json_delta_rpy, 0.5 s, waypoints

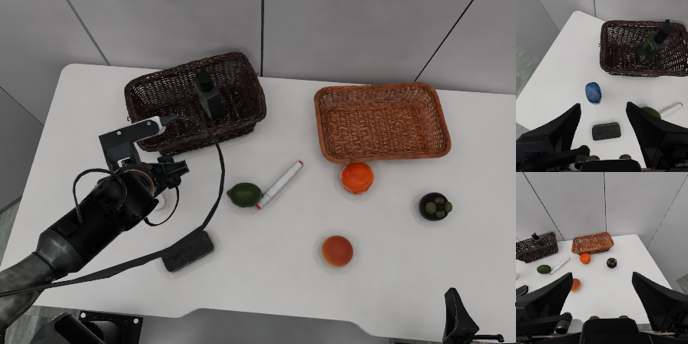R 117 -302 280, 88 3 -48, -1 -100 -9, 100. L 283 246 205, 42 22 -88, 47 -89 0, 76. Camera 69 21 855, 35 3 -94, 9 -100 0

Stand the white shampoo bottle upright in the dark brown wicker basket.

{"left": {"position": {"x": -17.0, "y": 8.9, "z": -14.8}, "rotation": {"roll": 0.7, "pitch": -1.3, "yaw": 7.5}, "grip": 0.75}}
